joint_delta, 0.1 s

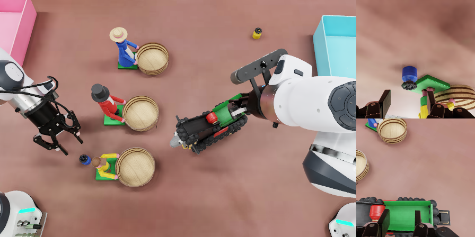R joints 37 -21 16 -157 -20 164 41, 301 -137 253, 43 27 -87, 52 -85 0, 36. L joints -60 6 46 -159 -47 122 -13, 213 359 74, -50 -47 -73, 66 -75 3, 49. Camera -4 -1 896, 36 3 -93, 3 -100 -2

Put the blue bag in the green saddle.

R500502500501500500500499 L535544477511470478519499
